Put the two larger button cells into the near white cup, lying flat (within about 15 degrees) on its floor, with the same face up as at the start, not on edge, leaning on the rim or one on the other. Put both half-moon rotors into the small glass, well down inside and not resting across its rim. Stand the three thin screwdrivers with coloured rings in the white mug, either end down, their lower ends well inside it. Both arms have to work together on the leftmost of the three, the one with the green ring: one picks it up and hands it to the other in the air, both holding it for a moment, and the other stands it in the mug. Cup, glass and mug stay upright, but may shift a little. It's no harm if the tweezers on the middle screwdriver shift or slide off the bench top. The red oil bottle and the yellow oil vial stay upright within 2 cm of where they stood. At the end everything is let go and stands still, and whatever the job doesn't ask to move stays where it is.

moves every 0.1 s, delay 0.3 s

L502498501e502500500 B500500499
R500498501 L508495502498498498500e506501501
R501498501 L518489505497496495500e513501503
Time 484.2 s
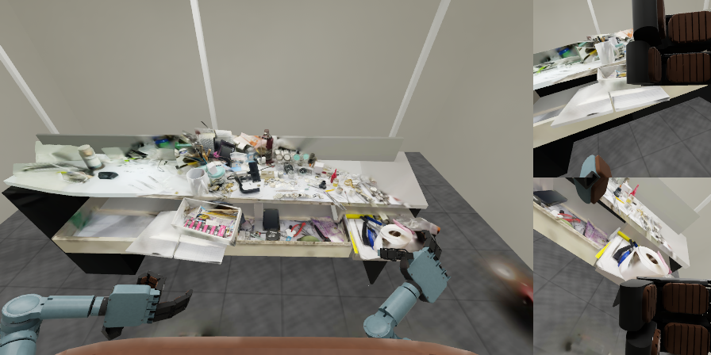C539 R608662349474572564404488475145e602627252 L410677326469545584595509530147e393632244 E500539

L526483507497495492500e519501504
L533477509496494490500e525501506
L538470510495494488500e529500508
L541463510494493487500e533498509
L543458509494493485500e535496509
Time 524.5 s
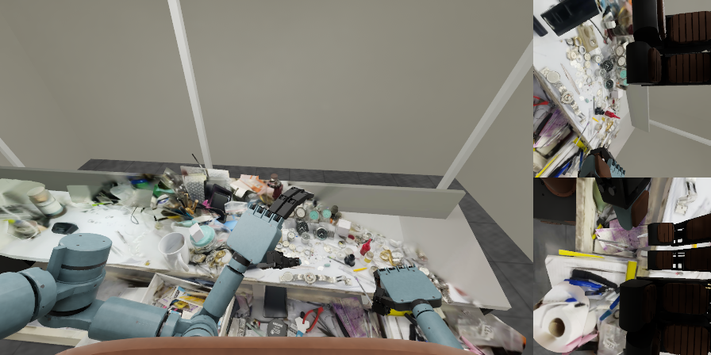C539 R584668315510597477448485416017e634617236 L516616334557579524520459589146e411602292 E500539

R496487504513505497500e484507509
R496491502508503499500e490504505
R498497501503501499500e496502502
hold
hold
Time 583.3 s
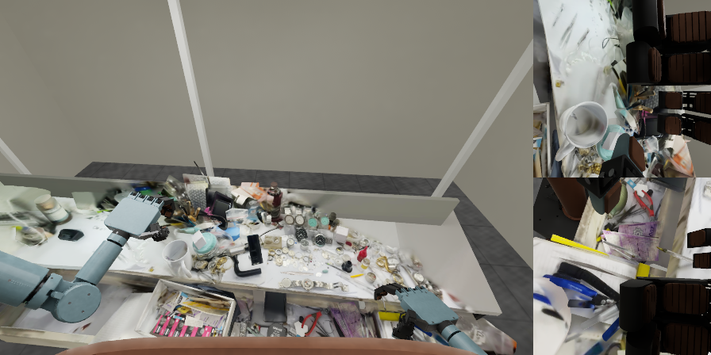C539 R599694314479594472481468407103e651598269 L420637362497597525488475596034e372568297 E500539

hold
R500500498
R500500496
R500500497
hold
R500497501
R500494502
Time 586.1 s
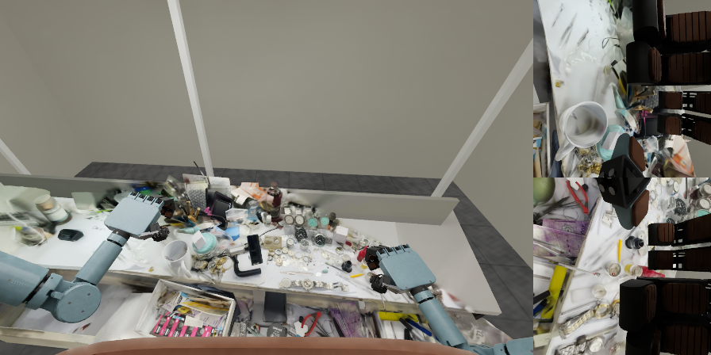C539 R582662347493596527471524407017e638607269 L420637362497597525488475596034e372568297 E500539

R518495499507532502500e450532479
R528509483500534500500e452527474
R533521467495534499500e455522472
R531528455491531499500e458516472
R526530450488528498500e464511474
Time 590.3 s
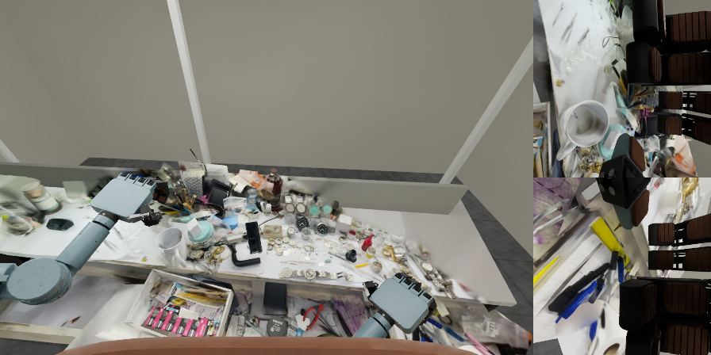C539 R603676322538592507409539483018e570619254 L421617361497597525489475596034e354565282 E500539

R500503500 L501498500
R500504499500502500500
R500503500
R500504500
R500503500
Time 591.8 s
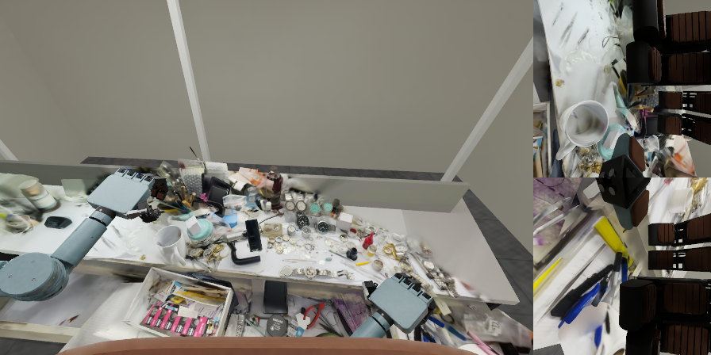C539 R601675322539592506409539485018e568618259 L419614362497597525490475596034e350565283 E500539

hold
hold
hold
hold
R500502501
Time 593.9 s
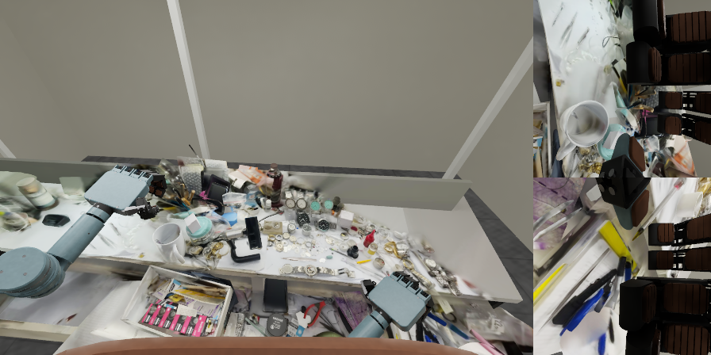C539 R598677320539592506409539485018e567620258 L417613359497597525490475596034e346566278 E500539

hold
hold
hold
hold
R500501501
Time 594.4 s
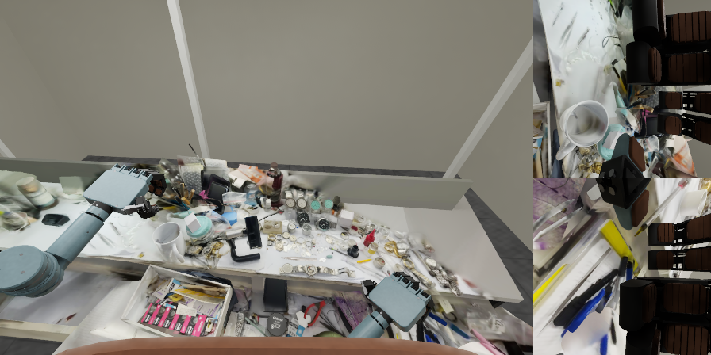C539 R598677320539592506409539485018e568621259 L417612359497597525490475596034e346566277 E500539

R500500502
R500500502
R500501502500500500496
hold
hold
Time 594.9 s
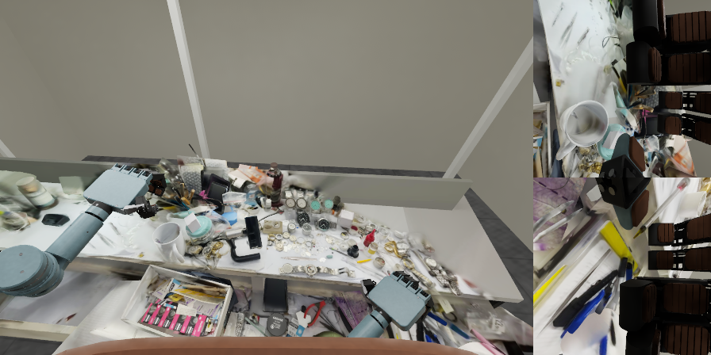C539 R598677321538592506409539485018e568620259 L417612360497597525490475596034e346566277 E500539

hold
hold
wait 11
R500500500500500500494
R500500500500500500494
hold
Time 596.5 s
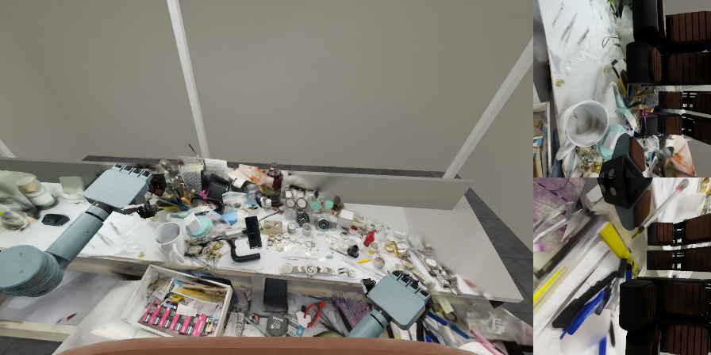C539 R598677321538592506409539485014e568620260 L417612359497597525490475596034e346566277 E500539

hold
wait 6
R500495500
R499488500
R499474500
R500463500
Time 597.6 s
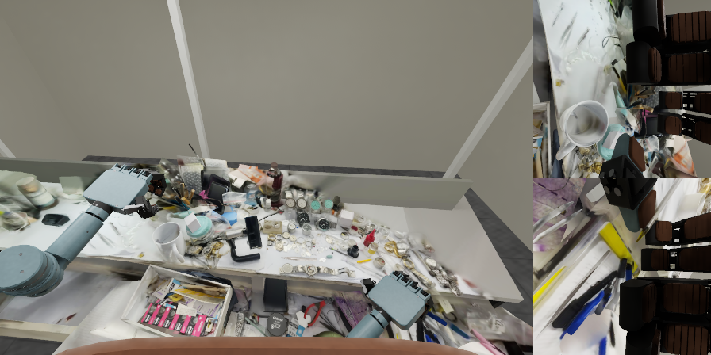C539 R598677321538592506409539485006e569621258 L417611360497597525490475596034e346566277 E500539

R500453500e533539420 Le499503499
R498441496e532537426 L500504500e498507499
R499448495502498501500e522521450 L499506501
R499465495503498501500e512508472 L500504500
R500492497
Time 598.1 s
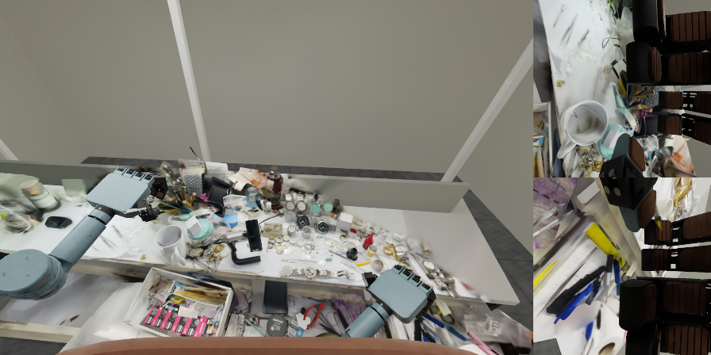C539 R601663325539592504409539485005e576625249 L419613363497597525490475596034e348567281 E500539

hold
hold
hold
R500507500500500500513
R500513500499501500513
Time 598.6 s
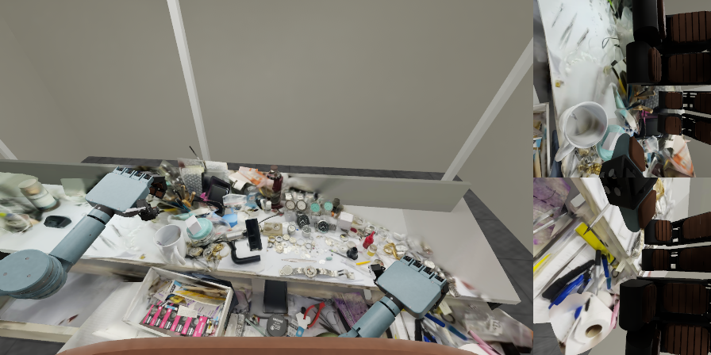C539 R601656326538592507409539485005e580627242 L420613365497597525490475596034e349567282 E500539

R500514499499501500507
R499509500
R500510499
R500512499
R500512499
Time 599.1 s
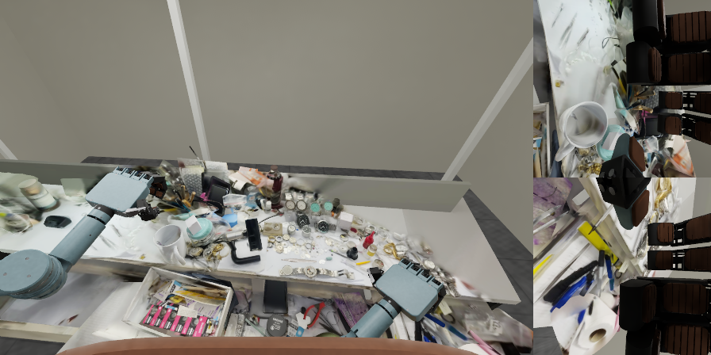C539 R602661326538592506409539485017e579627244 L420613365497597525490475596034e349567282 E500539

R500510500
R500509500
R500508499
R500508499
R500507500
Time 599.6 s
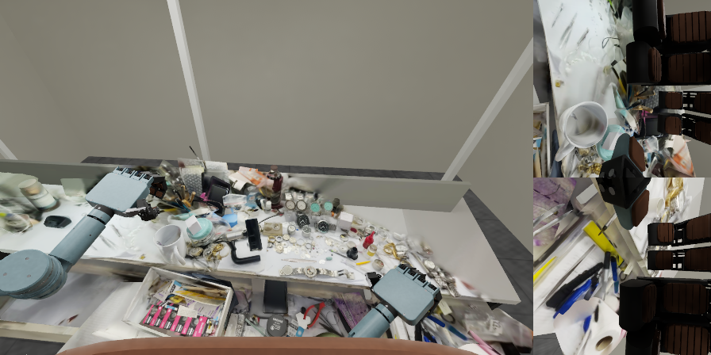C539 R601667325538592507409539485017e578626247 L420613365497597525490475596034e349567282 E500539

R500506500
R500506500
R500505500
R500504500
R500504499
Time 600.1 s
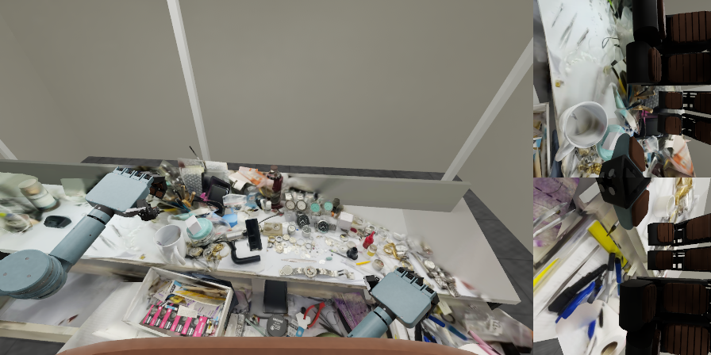C539 R601670325538592506409539485017e576625251 L420613365497597525490475596034e349567282 E500539

R500504499
R500504500499500499500
R500503500
R500503500
R500503500
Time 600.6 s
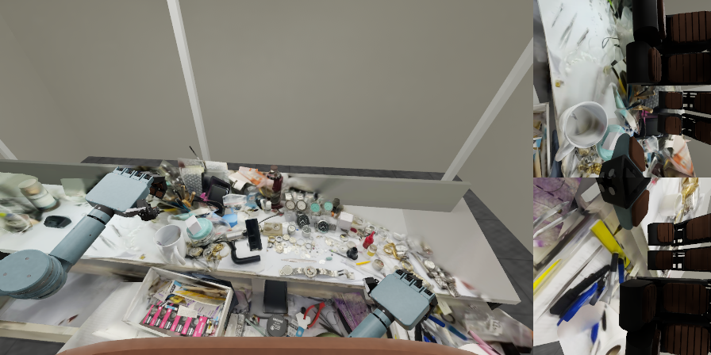C539 R602672325539592506409539485017e575624253 L420613365497597525490475596034e349567282 E500539

R500502500
R500502500
R500503500e494495508
R500503500e493494509
R498501501
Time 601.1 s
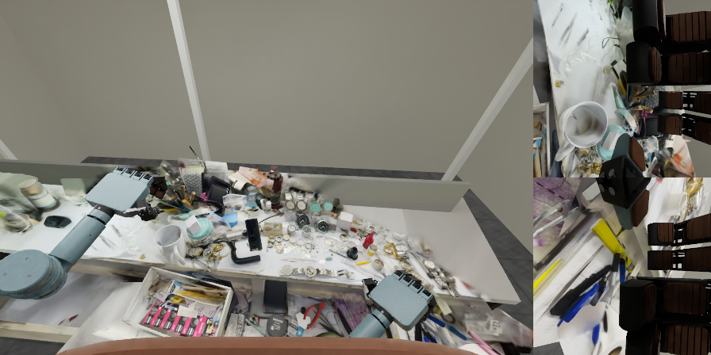C539 R602674324539592505409539485017e574623256 L420613365497597525490475596034e349567282 E500539

R499502500
R500502500
R500502500
R500502500
R500502500e499497512
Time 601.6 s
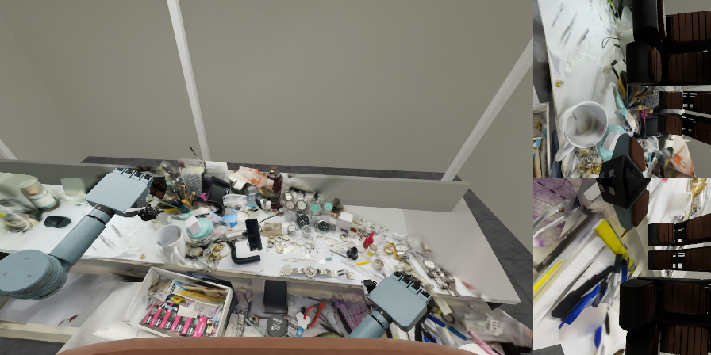C539 R601675325539592506409539485017e572621258 L420613365497597525490475596034e349567282 E500539

Re500498510
Re502500508
Re502500506
hold
hold
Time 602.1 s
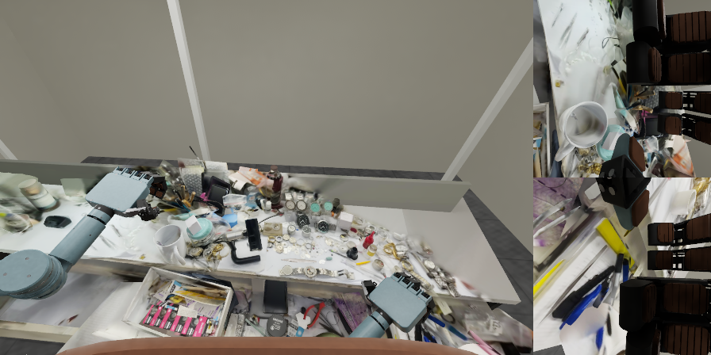C539 R601676324539592506409539485017e570620261 L420613365497597525490475596034e349567282 E500539

hold
hold
R499501501
R499502501
R499502501
R499503501
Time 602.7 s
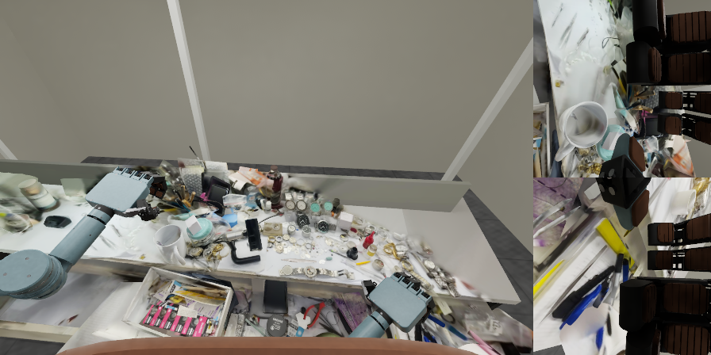C539 R601676324539592505409539485017e570620261 L420613365497597525490475596034e349567282 E500539

R498504501
R498503501
R499502501
R500502500
R499503500
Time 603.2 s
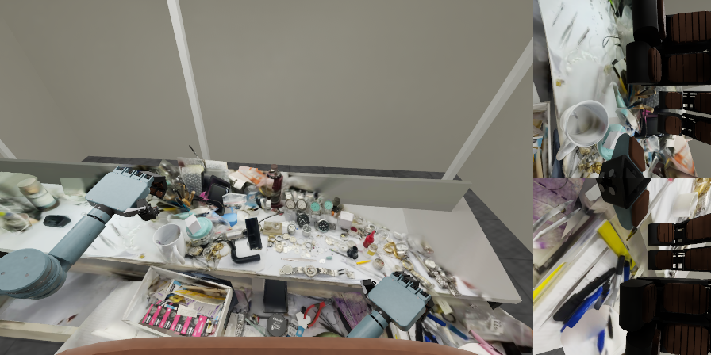C539 R601676325539592506409539485017e570619263 L420613364497597525490475596034e349566282 E500539

R500503500e505506502
R500504500e506505503
R500504500
R500503500
hold
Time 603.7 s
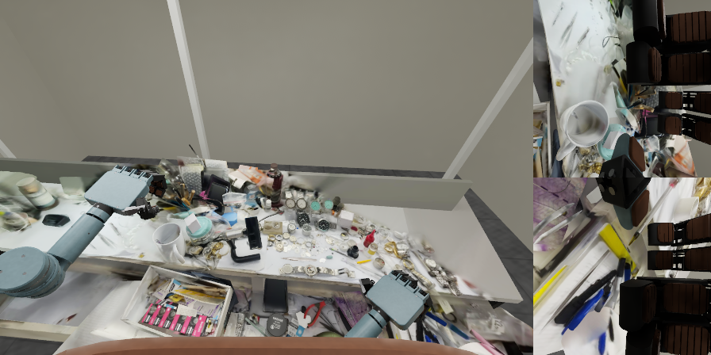C539 R597677320539592506409539485017e567620258 L417613359497597525490475596034e346567277 E500539

Re504502503
Re504502503
hold
hold
hold
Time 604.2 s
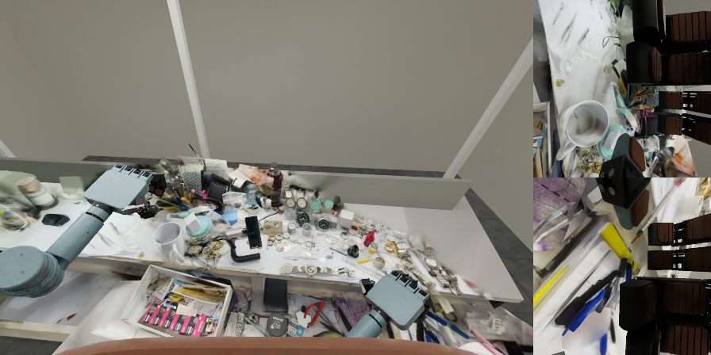C539 R597676321539592506409539485017e568621258 L417612359497597525490475596034e346566277 E500539

hold
R499501500
R499502500
R499501500500500500496
hold
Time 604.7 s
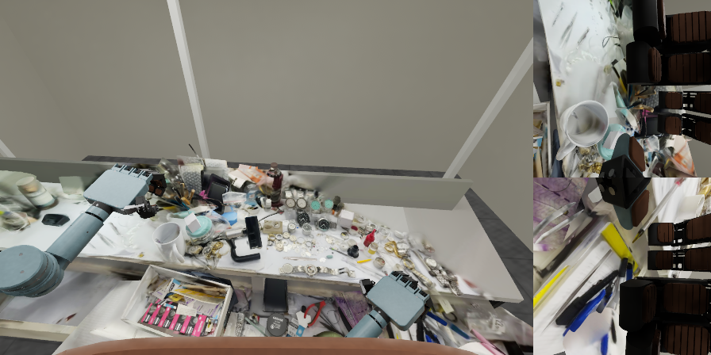C539 R597677320539592505409539485017e568621258 L417612359497597525490475596034e346566277 E500539

hold
hold
hold
hold
hold
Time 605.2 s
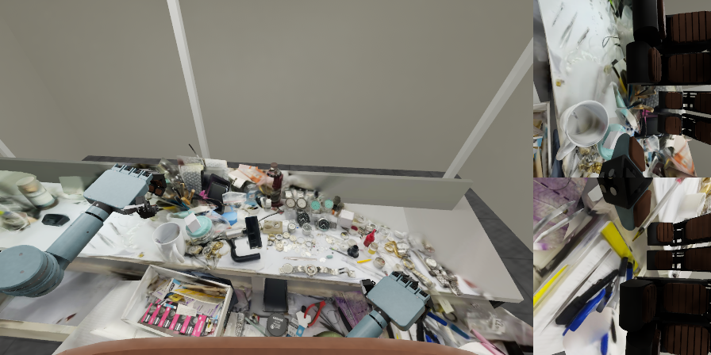C539 R598677320539592505409539485014e568620259 L417612359497597525490475596034e346566277 E500539

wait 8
R500500500500500500495
R500501500500500500494
hold
hold
hold
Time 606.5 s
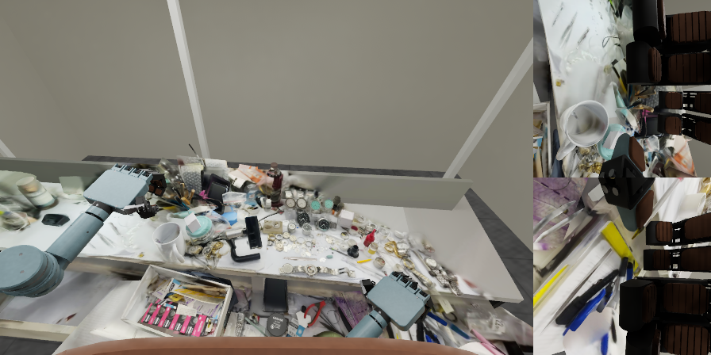C539 R598677320539592505409539485007e568620259 L417612359497597525490475596035e346566277 E500539

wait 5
R500494500
R500488499
R500475499
R500464500
R498451498e528523440
R499440497e523514454 L500502500
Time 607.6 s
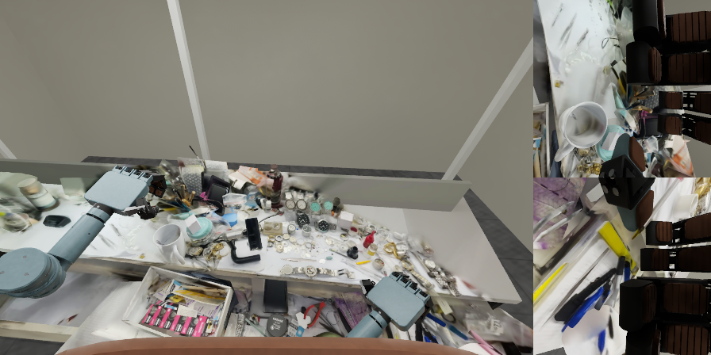C539 R600673326539592504409540485006e572620259 L420612365497597525490475596035e349566282 E500539

R500463497e513506477
R500491499
hold
hold
hold
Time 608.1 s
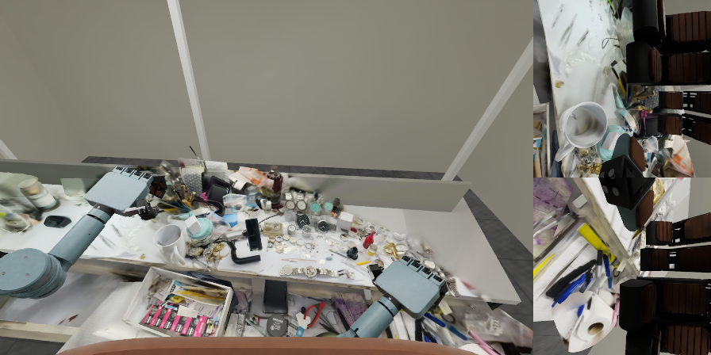C539 R600656325538592506409539485006e580627242 L420612365497597525490475596035e350567283 E500539

L505501501500501500500e502502502
L519502502501504499500e508507508
L539503502503507497500e517515516
L558505500504510495500e527523522
L574506496504512493500e536529524
L585504490504513491500e544534523
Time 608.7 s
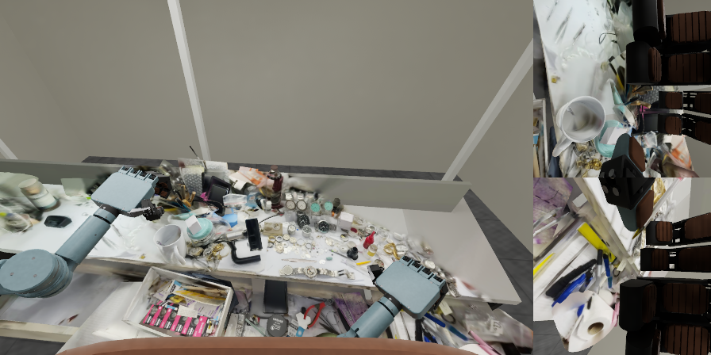C539 R600656325538592506409539485006e580627242 L428613365500596527495473596035e355571286 E500539

L593501481503513489500e550538518
L596497474503513487500e556539512
L594492468503513486500e558538506
L589486464502511486500e559535499
L579481463501509485500e556530493
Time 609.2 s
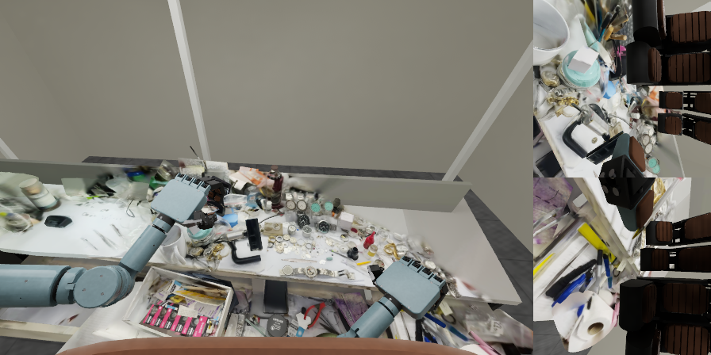C539 R600656325538592506409539485006e580627242 L478613357528591532512464592035e380589295 E500539

L567479465501507486500e551524490
L553480470500505489500e542518488
L538483477500504491500e531512489
L521489486500502494500e518506493
L508496495e507502497
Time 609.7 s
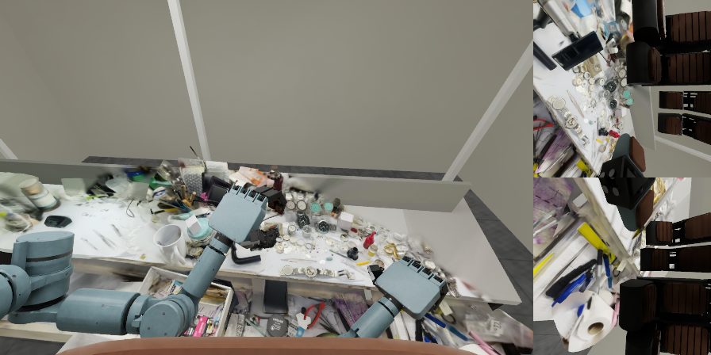C539 R600656325538592506409539485006e580627242 L511604340551581528516459590035e402601293 E500539

L502499499
hold
hold
hold
R499499502e500500501
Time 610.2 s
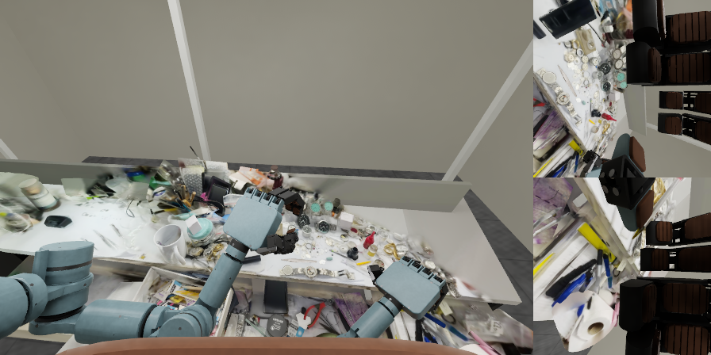C539 R600656326538592507409539485006e581627243 L517602337556579527515458590035e409604291 E500539

R496495508503498501500e501500503
R493490516507495502500e504500505
R489485524511492503500e507500508
R485480530514489504500e509500511
R481475533515487504500e510499513
R476470536517485505500e511499515
R470466537518482506500e512498518
R466463535519480506500e514497519
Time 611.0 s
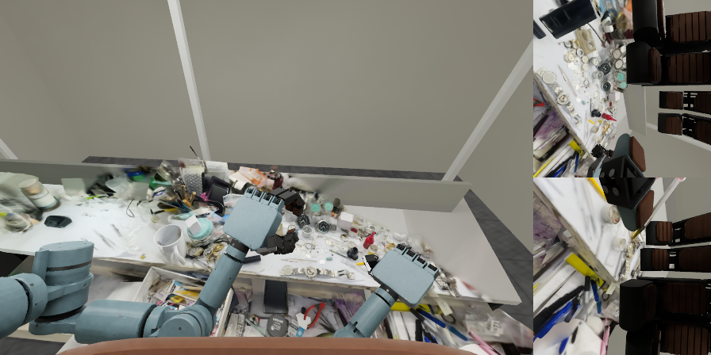C539 R592646341527590535410537476006e585627249 L517602337556579527515458590035e409604291 E500539

R461461532519478506500e514496520
R456461528518476506500e514495521
R453462523517474507500e515493522
R450465516516473507500e515492522
R449470509514472506500e515491521
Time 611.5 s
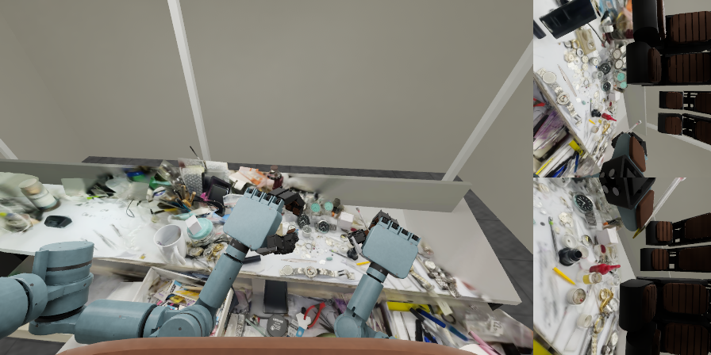C539 R570626358493572569420537453006e592625258 L517602337556579527515458590035e409604291 E500539

R450475503511471506500e516490521
R452481497509470506500e517490520
R455488492506471505500e516489519
R461495488503472504500e516488518
R465501485501472504500e516488517
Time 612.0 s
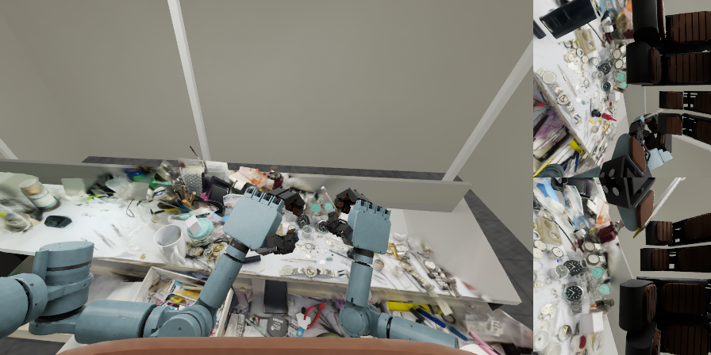C539 R543613360444551565449541424006e600620269 L517602337556579527515458590035e409604291 E500539

R472507483498475503500e514488516
R478511483496477503500e514488514
R484515484495478502500e513488513
R490517485493481501500e513488512
R495518486492483501500e513489510
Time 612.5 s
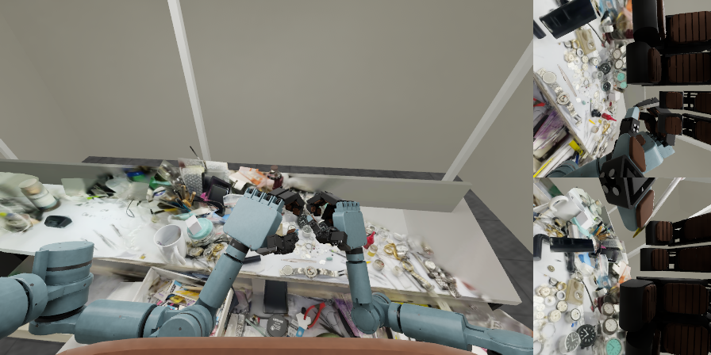C539 R527614352417545532484536408006e607615277 L517602337556579527515458590035e409604291 E500539

R499518488492485501500e511490509
R502518491492488501500e510491507
R504516492492490501500e509492506
R505514494493492500500e508493505
R505510496494494500500e507494504
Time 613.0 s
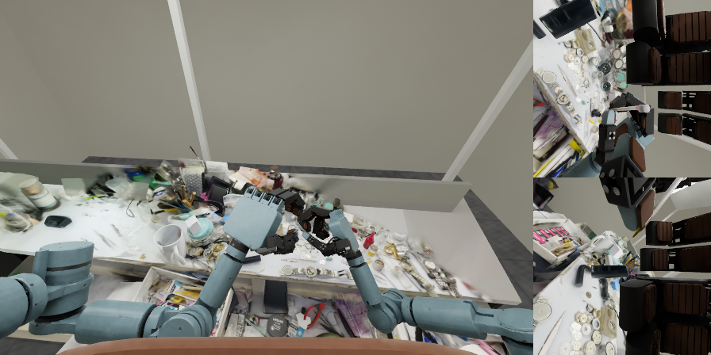C539 R524624345410544498513522403006e613610282 L517602337556579527515458590034e409604291 E500539

R504507497495496500500e505496503
R503504499498498500500e503497502
Re500499501
hold
hold
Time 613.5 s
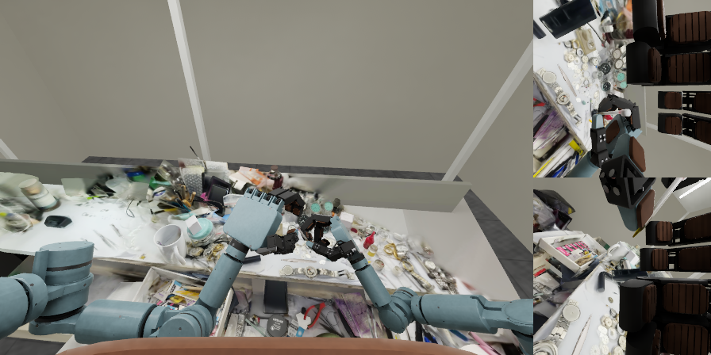C539 R526629343411542484523513403006e616607284 L517602337556579527515458590034e409604291 E500539

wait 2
L501504503
L503509506
L504511507
L503511507
L502508505
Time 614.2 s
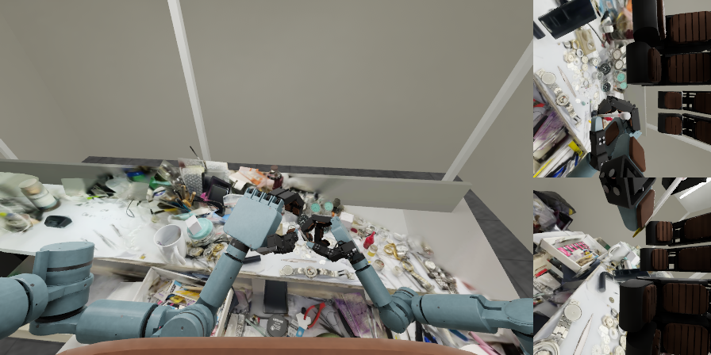C539 R526629343411542484523513404006e616607284 L517604339556578527515458590034e410605291 E500539

L503508505
L503508505
L503508505
L503507504
L502507503
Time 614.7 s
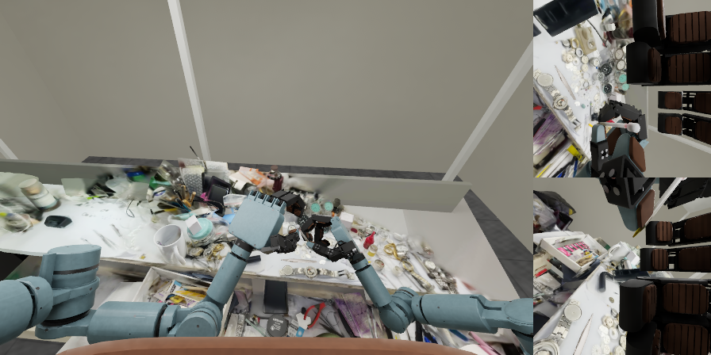C539 R526629343411542484523513404006e616607284 L519608341556578527515458590034e413605290 E500539

L502505503
L503505502
L503505501
L502504500
L502504500
